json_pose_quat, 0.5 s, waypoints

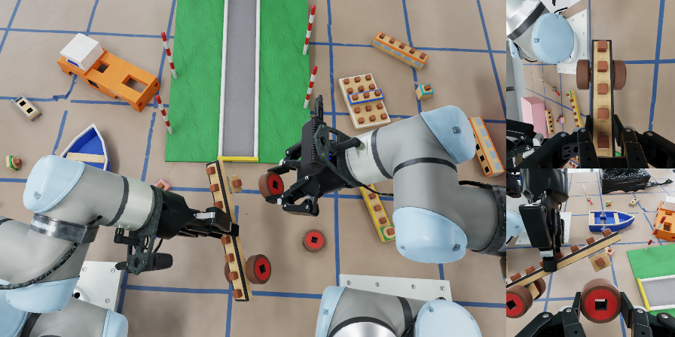R 239 -77 251, 0 70 -72, 100 -4 -4, 52. L 157 3 221, 0 -71 -71, 0 71 -71, 32. Camera -4 -44 900, 39 1 -92, 5 -100 1
{"right": {"position": [0.239, -0.077, 0.251], "rotation": [0.274, -0.671, -0.638, -0.259], "gripper": 0.052}, "left": {"position": [0.157, 0.003, 0.221], "rotation": [0.001, -0.001, 0.924, -0.382], "gripper": 0.032}}

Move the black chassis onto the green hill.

{"right": {"position": [0.250, -0.066, 0.267], "rotation": [0.207, -0.531, -0.761, -0.310], "gripper": 0.012}, "left": {"gripper": 0.000}}
